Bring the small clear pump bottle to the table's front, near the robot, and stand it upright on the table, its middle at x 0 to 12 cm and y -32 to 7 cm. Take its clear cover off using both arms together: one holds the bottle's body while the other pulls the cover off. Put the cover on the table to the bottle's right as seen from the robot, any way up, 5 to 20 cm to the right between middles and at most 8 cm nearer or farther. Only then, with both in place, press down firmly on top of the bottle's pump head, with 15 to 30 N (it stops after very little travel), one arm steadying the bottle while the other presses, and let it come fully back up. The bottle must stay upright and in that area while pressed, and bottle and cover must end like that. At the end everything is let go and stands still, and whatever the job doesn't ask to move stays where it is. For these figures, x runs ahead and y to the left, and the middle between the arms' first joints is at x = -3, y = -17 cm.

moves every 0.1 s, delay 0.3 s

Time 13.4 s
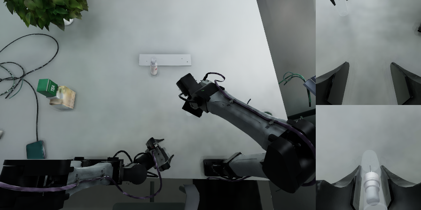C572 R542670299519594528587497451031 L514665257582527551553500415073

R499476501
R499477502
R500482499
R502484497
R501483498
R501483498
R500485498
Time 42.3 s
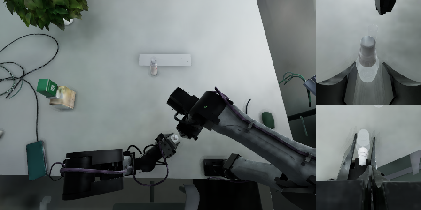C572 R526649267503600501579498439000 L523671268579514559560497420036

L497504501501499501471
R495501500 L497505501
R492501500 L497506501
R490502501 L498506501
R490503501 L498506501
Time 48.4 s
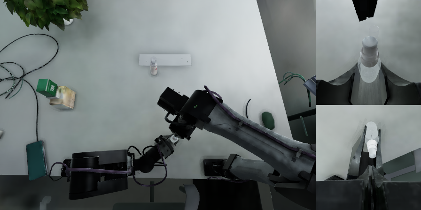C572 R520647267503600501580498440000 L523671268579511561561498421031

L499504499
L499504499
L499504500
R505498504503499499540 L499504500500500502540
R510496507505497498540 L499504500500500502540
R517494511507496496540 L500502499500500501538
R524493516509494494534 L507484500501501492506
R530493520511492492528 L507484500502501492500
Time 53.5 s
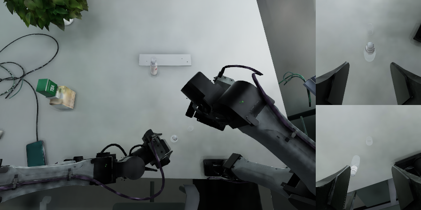C572 R542632282517593533591498460071 L511649261580534549553499415072

done
